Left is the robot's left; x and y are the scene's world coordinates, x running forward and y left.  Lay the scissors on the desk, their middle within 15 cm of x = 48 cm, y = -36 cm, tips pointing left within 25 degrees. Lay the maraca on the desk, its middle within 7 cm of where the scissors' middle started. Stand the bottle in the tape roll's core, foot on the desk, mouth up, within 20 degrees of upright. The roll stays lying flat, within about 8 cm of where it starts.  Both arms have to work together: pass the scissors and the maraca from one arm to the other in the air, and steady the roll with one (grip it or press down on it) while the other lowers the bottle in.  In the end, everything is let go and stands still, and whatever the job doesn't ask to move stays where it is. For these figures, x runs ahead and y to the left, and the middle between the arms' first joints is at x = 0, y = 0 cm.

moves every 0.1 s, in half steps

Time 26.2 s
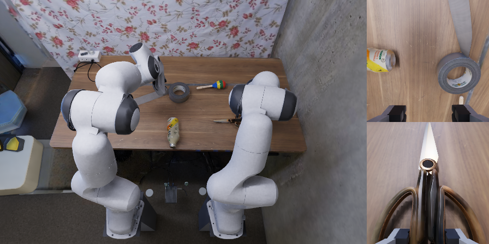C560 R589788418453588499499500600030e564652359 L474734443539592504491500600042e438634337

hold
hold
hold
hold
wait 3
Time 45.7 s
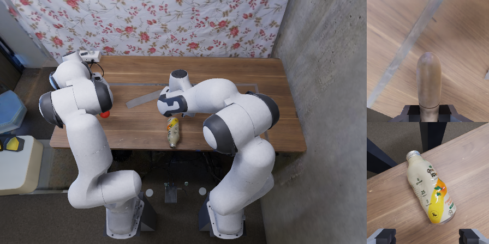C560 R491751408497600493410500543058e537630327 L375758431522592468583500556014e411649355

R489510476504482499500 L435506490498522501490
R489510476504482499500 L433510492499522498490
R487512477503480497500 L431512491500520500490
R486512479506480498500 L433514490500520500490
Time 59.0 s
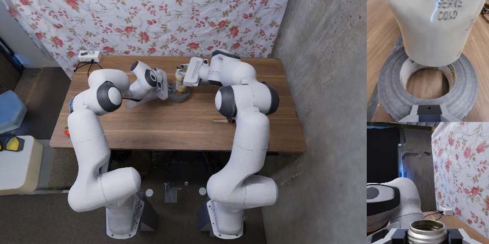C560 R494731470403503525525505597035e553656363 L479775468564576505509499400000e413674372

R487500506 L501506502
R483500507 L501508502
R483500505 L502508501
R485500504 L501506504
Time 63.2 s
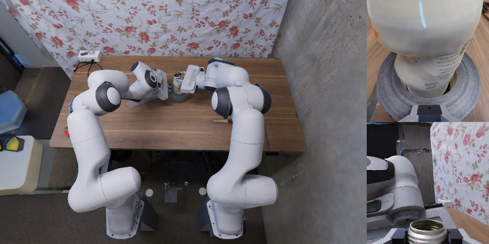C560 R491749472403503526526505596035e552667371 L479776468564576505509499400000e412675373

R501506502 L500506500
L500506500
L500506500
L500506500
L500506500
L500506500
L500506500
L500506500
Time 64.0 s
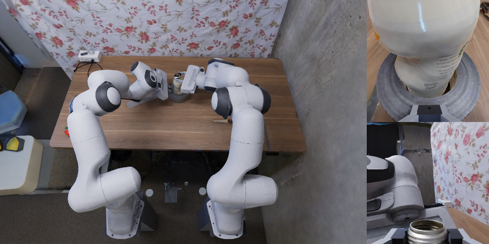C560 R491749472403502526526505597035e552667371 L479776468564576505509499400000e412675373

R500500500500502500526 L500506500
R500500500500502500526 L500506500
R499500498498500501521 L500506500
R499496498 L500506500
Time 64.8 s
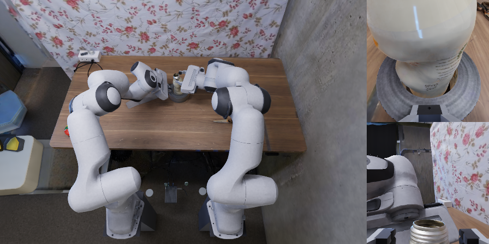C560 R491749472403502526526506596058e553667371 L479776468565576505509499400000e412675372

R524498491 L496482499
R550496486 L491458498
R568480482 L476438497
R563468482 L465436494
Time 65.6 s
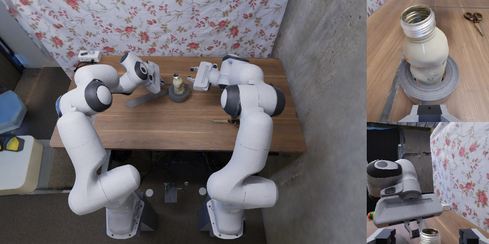C560 R509736468403502526526505596058e559657364 L468759468564577506509499400000e407664366

R517474493 L482472495
R503494497 L494490495
R496508499 L506500498
R499504502 L504498499
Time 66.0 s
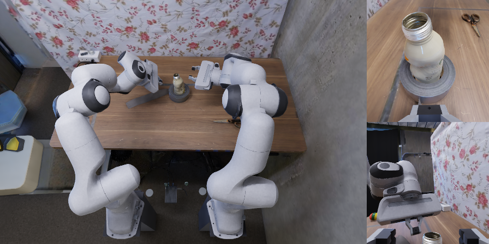C560 R510734467403503525525506597058e559654362 L466757467564577505509499400000e407662364

R501500504 L501496502
L500496500
hold
hold
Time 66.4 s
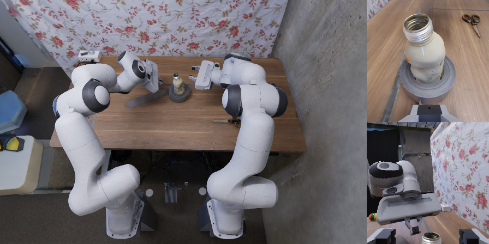C560 R510734467403502525526506596058e559655362 L466757467564576505509499400000e407662364

hold
hold
hold
hold
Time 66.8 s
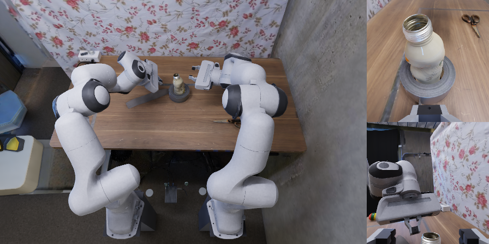C560 R510734467403502526526506596058e559655362 L466757467565576505509499400000e406662364

hold
hold
hold
hold
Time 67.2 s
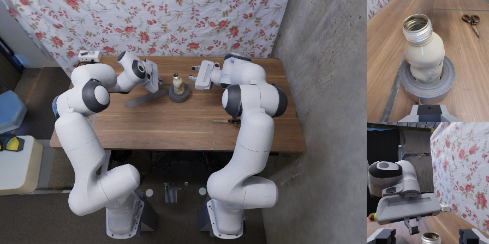C560 R510734467403502526526506596058e559655362 L466757467565576505509499400000e406662364

hold
hold
hold
hold
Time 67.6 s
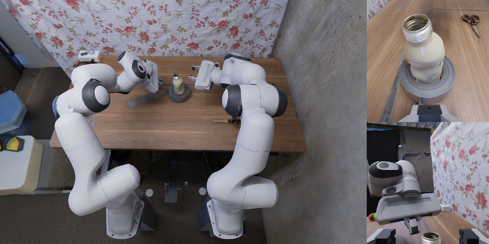C560 R510734467403502526526506596058e559655362 L466757467565576505509499400000e406662364

done
